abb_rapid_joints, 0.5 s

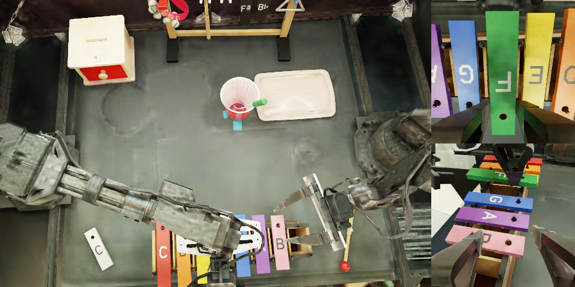R joints 42 -14 59 50 -35 -35, -182 -130 161, -24 91 -34, 97 26 1, 60. L joints -23 29 -28 -1 87 66, -192 6 154, -1 -1 -100, -1 100 -1, 28. Camera -201 6 854, 28 0 -96, -6 -100 -1
T_ROB_R: MoveAbsJ [42.1,-13.5,59.2,49.8,-35.1,-34.7], vmax, fine, tool0;
T_ROB_R: g_MoveTo 59.6;
T_ROB_L: MoveAbsJ [-22.8,29.0,-27.6,-1.0,87.4,66.5], vmax, fine, tool0;
T_ROB_L: g_MoveTo 27.7;

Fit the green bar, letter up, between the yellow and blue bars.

T_ROB_R: g_MoveTo 60.0;
T_ROB_L: MoveAbsJ [-22.6,29.6,-25.4,-0.9,84.8,66.7], vmax, fine, tool0;
T_ROB_L: g_MoveTo 0.0;
